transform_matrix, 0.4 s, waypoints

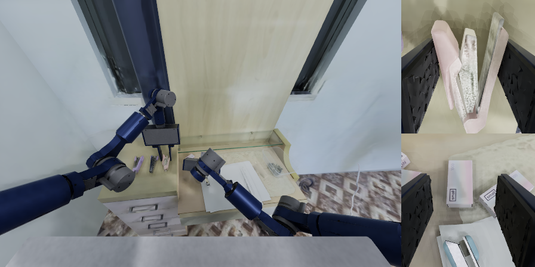R 561 -22 68, 70 -9 -71, -13 -99 0, 40. L 542 166 125, -19 -1 -98, 6 -100 0, 38. Base. Camera 117 0 657, 75 0 -66, 0 -100 0
right matrix: 0.705 -0.132 0.697 0.561 -0.094 -0.991 -0.092 -0.022 0.703 -0.001 -0.712 0.068; gripper: 0.040
left matrix: 0.981 0.064 -0.185 0.542 0.063 -0.998 -0.011 0.166 -0.185 -0.001 -0.983 0.125; gripper: 0.038
base: 0.000 0.000 0.000

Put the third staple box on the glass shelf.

right matrix: 0.704 -0.137 0.697 0.571 -0.100 -0.991 -0.093 -0.020 0.703 -0.005 -0.711 0.055; gripper: 0.039
left matrix: 0.981 0.064 -0.186 0.542 0.063 -0.998 -0.012 0.166 -0.186 0.000 -0.983 0.122; gripper: 0.052
